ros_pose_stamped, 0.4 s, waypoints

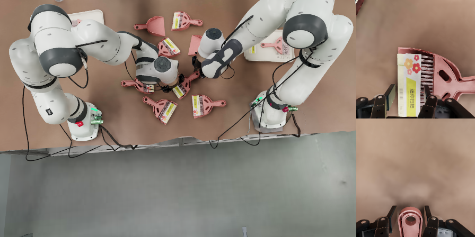R 203 -137 18, -7 11 -99, -86 -51 1, 48. L 121 2 31, 8 -14 -99, 50 -85 16, 51. Camera -315 8 1161, 22 -1 -98, -7 -100 -1
right_pose: {position: {x: 0.2027, y: -0.1366, z: 0.0179}, orientation: {x: -0.866, y: 0.495, z: 0.060, w: 0.031}}
right_gripper: {position: 0.0481}
left_pose: {position: {x: 0.1207, y: 0.0016, z: 0.0309}, orientation: {x: 0.962, y: 0.260, z: 0.020, w: 0.080}}
left_gripper: {position: 0.0509}

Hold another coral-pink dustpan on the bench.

right_pose: {position: {x: 0.2027, y: -0.1365, z: 0.0179}, orientation: {x: -0.866, y: 0.495, z: 0.061, w: 0.031}}
right_gripper: {position: 0.0440}
left_pose: {position: {x: 0.1213, y: 0.0030, z: 0.0230}, orientation: {x: 0.962, y: 0.260, z: 0.021, w: 0.078}}
left_gripper: {position: 0.0508}
